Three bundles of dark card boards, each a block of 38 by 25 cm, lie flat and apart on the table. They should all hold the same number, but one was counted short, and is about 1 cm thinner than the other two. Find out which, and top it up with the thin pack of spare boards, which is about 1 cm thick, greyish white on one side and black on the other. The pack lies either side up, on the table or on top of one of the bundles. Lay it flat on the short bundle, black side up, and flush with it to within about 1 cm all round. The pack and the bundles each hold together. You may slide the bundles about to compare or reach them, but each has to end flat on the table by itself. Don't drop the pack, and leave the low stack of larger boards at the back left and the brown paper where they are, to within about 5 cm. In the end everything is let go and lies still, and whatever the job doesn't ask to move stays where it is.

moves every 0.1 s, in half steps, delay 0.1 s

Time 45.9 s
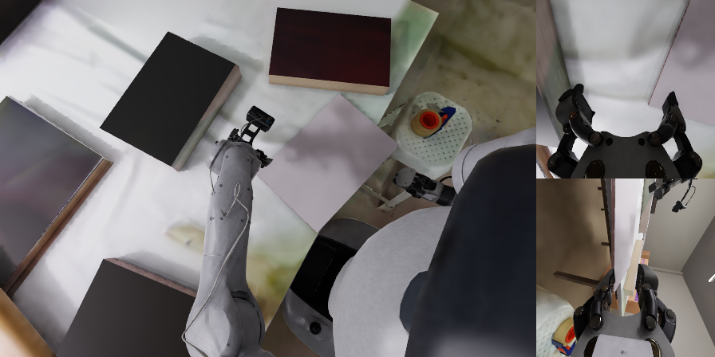C577 R589706297414523545479403510038e642623228 L488706322508589545582520446121e483633215

L476534518502520520500
L489534506499506507500
L501522502
L504512498
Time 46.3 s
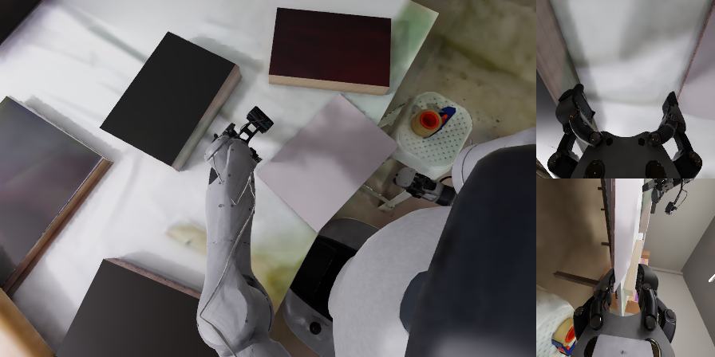C577 R589706297414523545479403510038e642623228 L483712326504589546572530437121e487631221

L506504499
L506504499
L505504497
L504502498
